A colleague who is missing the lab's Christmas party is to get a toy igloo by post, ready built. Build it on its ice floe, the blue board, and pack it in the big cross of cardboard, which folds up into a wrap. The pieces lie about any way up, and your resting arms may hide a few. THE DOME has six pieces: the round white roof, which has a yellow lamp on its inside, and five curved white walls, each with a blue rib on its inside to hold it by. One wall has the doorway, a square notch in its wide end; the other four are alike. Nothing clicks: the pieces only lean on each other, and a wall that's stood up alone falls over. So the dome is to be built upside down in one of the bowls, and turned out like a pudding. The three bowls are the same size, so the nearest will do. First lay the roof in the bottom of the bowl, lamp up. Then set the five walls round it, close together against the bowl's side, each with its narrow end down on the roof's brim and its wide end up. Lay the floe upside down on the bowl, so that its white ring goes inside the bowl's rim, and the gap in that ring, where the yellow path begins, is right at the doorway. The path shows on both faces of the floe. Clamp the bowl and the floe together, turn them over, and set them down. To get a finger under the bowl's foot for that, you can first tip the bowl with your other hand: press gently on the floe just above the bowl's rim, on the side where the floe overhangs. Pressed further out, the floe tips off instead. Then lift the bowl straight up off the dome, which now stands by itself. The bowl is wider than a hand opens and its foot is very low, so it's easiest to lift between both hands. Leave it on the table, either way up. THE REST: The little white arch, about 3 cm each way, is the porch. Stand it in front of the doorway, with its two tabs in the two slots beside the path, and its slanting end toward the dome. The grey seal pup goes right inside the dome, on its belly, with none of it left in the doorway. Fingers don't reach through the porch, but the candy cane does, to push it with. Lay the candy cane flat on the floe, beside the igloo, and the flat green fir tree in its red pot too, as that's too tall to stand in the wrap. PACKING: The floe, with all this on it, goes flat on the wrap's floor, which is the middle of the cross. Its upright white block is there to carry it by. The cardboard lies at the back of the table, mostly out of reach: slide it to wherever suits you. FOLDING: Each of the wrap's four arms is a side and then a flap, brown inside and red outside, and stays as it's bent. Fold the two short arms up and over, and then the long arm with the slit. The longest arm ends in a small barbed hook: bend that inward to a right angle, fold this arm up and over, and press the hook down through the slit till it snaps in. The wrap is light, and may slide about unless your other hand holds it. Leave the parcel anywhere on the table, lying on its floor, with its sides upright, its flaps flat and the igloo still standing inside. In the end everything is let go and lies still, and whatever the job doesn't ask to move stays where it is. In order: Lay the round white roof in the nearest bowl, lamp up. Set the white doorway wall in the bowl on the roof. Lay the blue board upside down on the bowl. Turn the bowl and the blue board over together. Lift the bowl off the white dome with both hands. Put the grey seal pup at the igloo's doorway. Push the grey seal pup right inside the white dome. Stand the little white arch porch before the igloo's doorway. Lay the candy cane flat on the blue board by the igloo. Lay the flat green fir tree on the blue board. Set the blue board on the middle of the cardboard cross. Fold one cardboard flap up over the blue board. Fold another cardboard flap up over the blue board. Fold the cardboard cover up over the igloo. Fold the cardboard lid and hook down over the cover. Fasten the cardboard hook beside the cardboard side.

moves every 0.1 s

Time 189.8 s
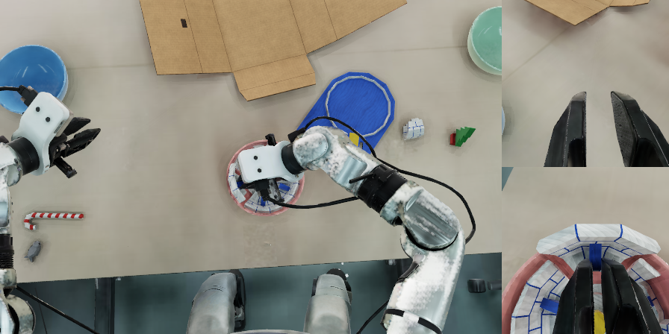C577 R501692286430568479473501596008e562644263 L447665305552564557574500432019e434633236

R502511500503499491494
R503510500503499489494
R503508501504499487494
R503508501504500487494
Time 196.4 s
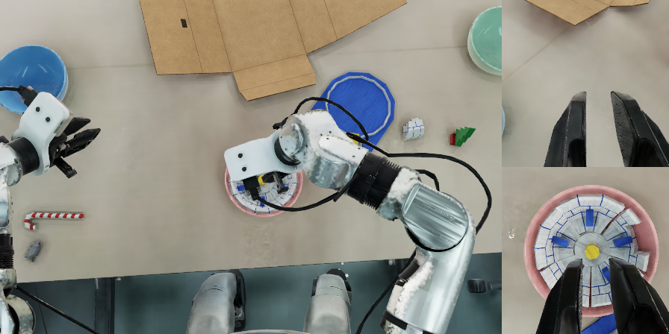C577 R511682290467594491474500596023e559627264 L447665305552564557574500432019e434633236

R539508526502530512511
R554512531502540513514
R553511528501540510510
R553509524501539507506
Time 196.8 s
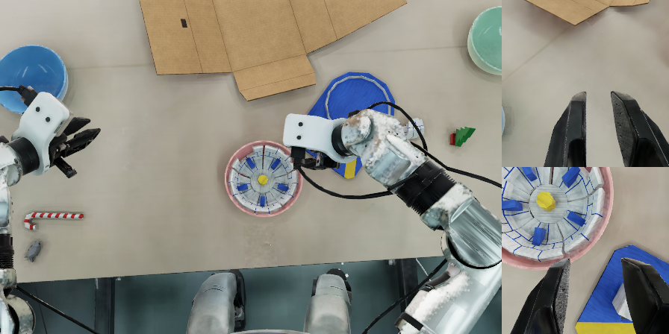C577 R529686301455589511520498598039e571631258 L447665305552564557574500432019e434633236

R552509520500538505500
R544508513499532503500
R537508509499526502500
R522505504499515501500
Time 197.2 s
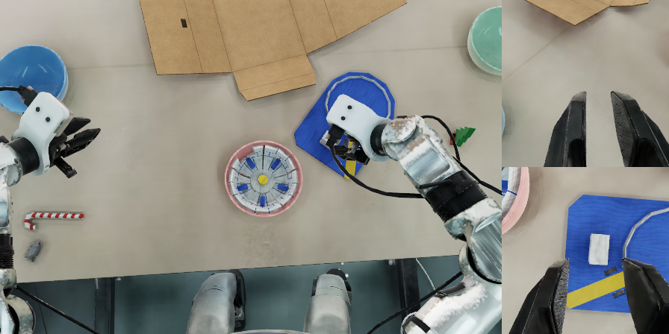C577 R543689306459587526554500584040e576633254 L447665305552564557574500432019e434633236

R510503502499507500500
R503502500
R503502500
hold
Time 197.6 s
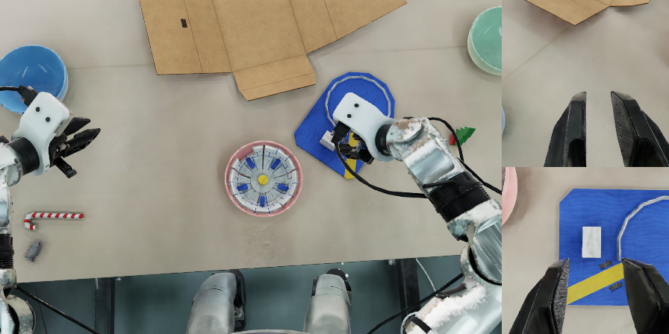C577 R545689307460587528557500582040e577633254 L447665305552564557574500432019e434633236

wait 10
R497511501500500501500
R494519503
R495515504
R496511505501501501500
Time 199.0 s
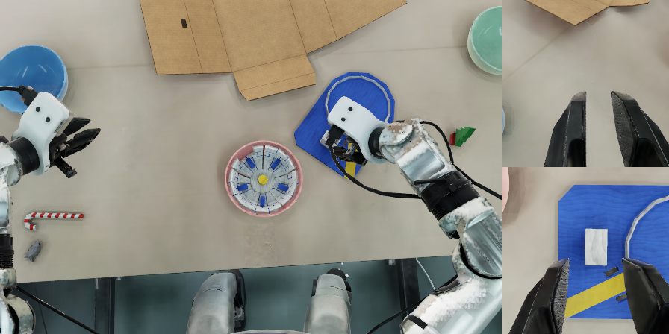C577 R544695307459587527557501582040e575636255 L447665305552564557574500432019e434633236

R497512505
R495513504
R497508504
R498506503
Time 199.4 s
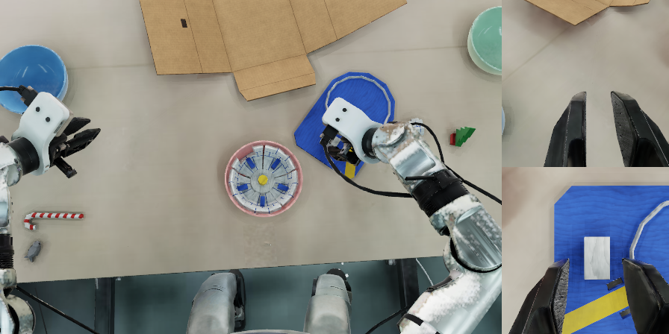C577 R542699308459587527558502581040e574639257 L447665305552564557574500432019e434633236

R499506503
R498508502
R499506502
R499506502
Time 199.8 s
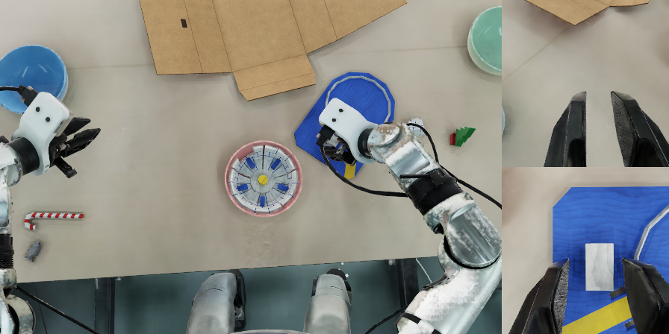C577 R541701309458587527558502581040e573640258 L447665305552564557574500432019e434633236

R498506503
R499505502
R501502502
R502501501
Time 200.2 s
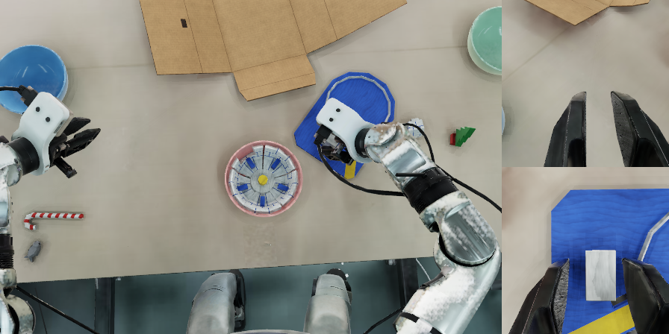C577 R540702309458587527559503581040e572641258 L447665305552564557574500432019e434633236

R502501500500500499461
R501500500500499499461
R501500500500499499476
R502501500500499499483
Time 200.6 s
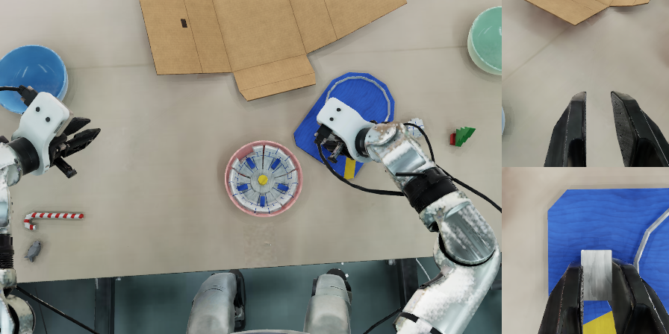C577 R540702310458587528559502581019e572641258 L447665305552564557574500432019e434633236

R501501500500499499483
R501500499500499499483
hold
hold
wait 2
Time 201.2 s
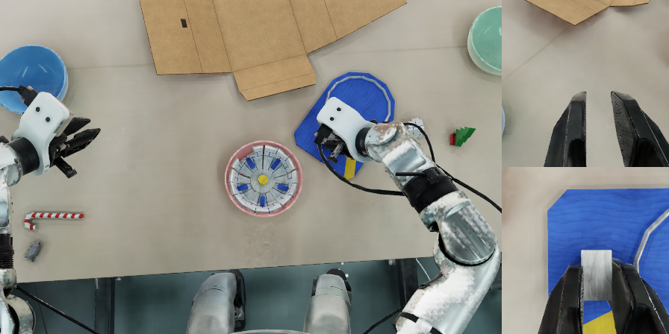C577 R540702310458587528559502581019e572641258 L447665305552564557574500432019e434633236

hold
R501492500 L528499501498504492500
R501483500 L556497502497507484500
R501471500 L575496497494509476507
